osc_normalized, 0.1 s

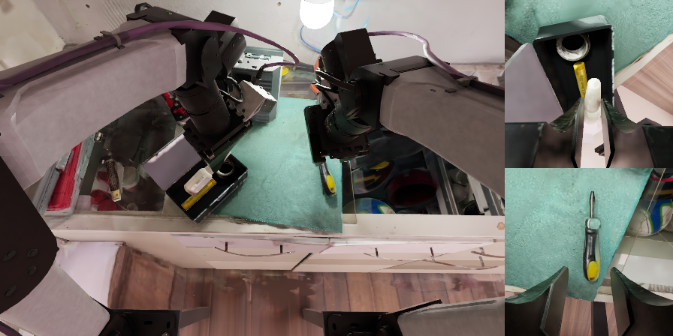R 313 -153 75, 30 3 -95, 14 -99 1, 46. L 291 70 102, -3 -18 -98, -76 -63 14, 18. Camera 59 -13 567, 43 2 -90, 1 -100 -2

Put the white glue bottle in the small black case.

[0.000, 0.000, 0.000, 0.000, 0.000, 0.000, -0.07, 0.000, 0.000, 0.000, 0.000, -0.003, 0.000, 0.91]
